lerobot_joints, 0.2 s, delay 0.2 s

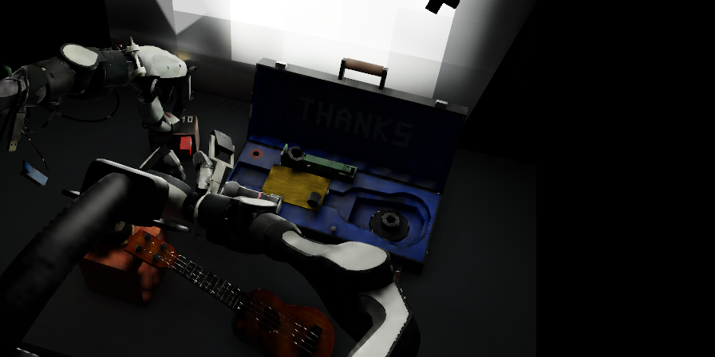R joints -30 -118 114 -68 32 -105, 537 179 59, 73 21 -65, -28 96 1, 35, tips -48 -102 67, -48 -41 72, -30 -74 2, -42 -74 -12, -52 -71 -29. L joints 36 -74 113 95 -15 -46, 596 222 81, -14 -35 -93, 98 -21 -7, 15, tips 12 -90 76, 12 -47 77, 18 -73 14, 36 -72 5, 55 -70 -2. Camera -148 -204 938, 60 20 -77, 31 -95 0
{"right_j1.pos": -29.5, "right_j2.pos": -118.2, "right_j3.pos": 113.6, "right_j4.pos": -68.3, "right_j5.pos": 32.3, "right_j6.pos": -105.3, "right_grip.pos": 37, "right_thumb_x.pos": -48.0, "right_thumb_y.pos": -102.1, "right_thumb_z.pos": 66.6, "right_index_x.pos": -47.9, "right_index_y.pos": -40.7, "right_index_z.pos": 71.5, "right_middle_x.pos": -29.8, "right_middle_y.pos": -74.3, "right_middle_z.pos": 2.1, "right_ring_x.pos": -41.6, "right_ring_y.pos": -73.7, "right_ring_z.pos": -11.6, "right_little_x.pos": -52.2, "right_little_y.pos": -71.3, "right_little_z.pos": -29.4, "left_j1.pos": 36.5, "left_j2.pos": -74.2, "left_j3.pos": 113.0, "left_j4.pos": 94.9, "left_j5.pos": -15.3, "left_j6.pos": -46.2, "left_grip.pos": 16, "left_thumb_x.pos": 11.7, "left_thumb_y.pos": -90.0, "left_thumb_z.pos": 75.7, "left_index_x.pos": 11.8, "left_index_y.pos": -47.0, "left_index_z.pos": 77.0, "left_middle_x.pos": 18.4, "left_middle_y.pos": -72.9, "left_middle_z.pos": 14.4, "left_ring_x.pos": 36.3, "left_ring_y.pos": -72.3, "left_ring_z.pos": 5.5, "left_little_x.pos": 55.3, "left_little_y.pos": -70.5, "left_little_z.pos": -1.7}

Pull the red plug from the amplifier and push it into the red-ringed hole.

{"right_j1.pos": -28.7, "right_j2.pos": -126.8, "right_j3.pos": 131.4, "right_j4.pos": -73.0, "right_j5.pos": 41.2, "right_j6.pos": -99.3, "right_grip.pos": 34, "right_thumb_x.pos": -47.9, "right_thumb_y.pos": -102.2, "right_thumb_z.pos": 66.6, "right_index_x.pos": -47.9, "right_index_y.pos": -40.8, "right_index_z.pos": 71.5, "right_middle_x.pos": -29.8, "right_middle_y.pos": -74.4, "right_middle_z.pos": 2.2, "right_ring_x.pos": -41.6, "right_ring_y.pos": -73.7, "right_ring_z.pos": -11.6, "right_little_x.pos": -52.1, "right_little_y.pos": -71.3, "right_little_z.pos": -29.4, "left_j1.pos": 36.6, "left_j2.pos": -74.5, "left_j3.pos": 113.4, "left_j4.pos": 95.3, "left_j5.pos": -18.3, "left_j6.pos": -45.7, "left_grip.pos": 0, "left_thumb_x.pos": 11.6, "left_thumb_y.pos": -90.9, "left_thumb_z.pos": 76.0, "left_index_x.pos": 11.8, "left_index_y.pos": -46.8, "left_index_z.pos": 77.1, "left_middle_x.pos": 18.3, "left_middle_y.pos": -72.9, "left_middle_z.pos": 14.4, "left_ring_x.pos": 36.3, "left_ring_y.pos": -72.3, "left_ring_z.pos": 5.5, "left_little_x.pos": 55.3, "left_little_y.pos": -70.5, "left_little_z.pos": -1.7}
